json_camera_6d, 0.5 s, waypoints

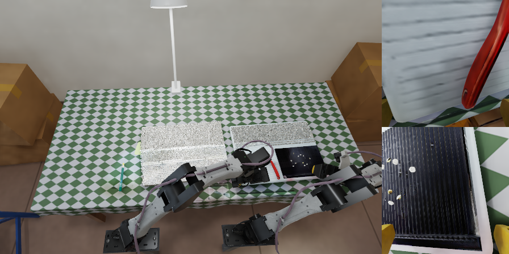R 577 196 998, -34 -3 94, 91 26 34, 90. L 258 231 978, 36 48 80, 93 -25 -26, 94. Camera 981, 0 -53 -85
{"right": {"position": [0.577, 0.196, 0.998], "rotation": [0.250, -0.966, 0.063, 0.905, 0.256, 0.339], "gripper": 0.090}, "left": {"position": [0.258, 0.231, 0.978], "rotation": [-0.078, -0.843, 0.533, 0.931, -0.252, -0.263], "gripper": 0.094}}

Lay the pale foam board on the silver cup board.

{"right": {"position": [0.577, 0.214, 1.015], "rotation": [0.289, -0.948, 0.136, 0.865, 0.319, 0.386], "gripper": 0.089}, "left": {"position": [0.292, 0.228, 0.966], "rotation": [-0.037, -0.842, 0.539, 0.909, -0.253, -0.332], "gripper": 0.094}}
